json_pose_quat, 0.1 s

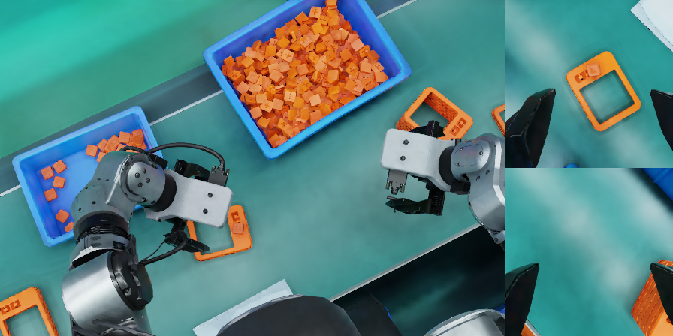R 203 -243 84, 28 37 -89, 79 -62 -1, 81. L 251 12 77, -40 -42 -82, -75 66 3, 73. Camera 115 14 1029, 18 -8 -98, -41 -91 0
{"right": {"position": [0.203, -0.243, 0.084], "rotation": [0.107, -0.874, -0.424, -0.212], "gripper": 0.081}, "left": {"position": [0.251, 0.012, 0.077], "rotation": [0.283, 0.396, -0.867, 0.111], "gripper": 0.073}}

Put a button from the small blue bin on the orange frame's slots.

{"right": {"position": [0.204, -0.243, 0.084], "gripper": 0.082}, "left": {"position": [0.257, 0.014, 0.086], "rotation": [0.284, 0.395, -0.865, 0.121], "gripper": 0.075}}
